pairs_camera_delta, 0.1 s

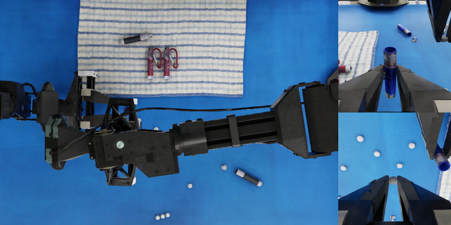R -77 49 752, 5 -2 100, 2 -100 -2, 7. L -93 -6 789, 100 3 2, -3 100 0, 12. Camera 860, 1 0 -100

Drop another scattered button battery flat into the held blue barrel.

R: position x=-7 y=-29 z=-24 rotation rx=-0.6 ry=-2.0 rz=+0.1 grip=-3 | L: rotation rx=+0.1 ry=+0.0 rz=-0.1 grip=-12
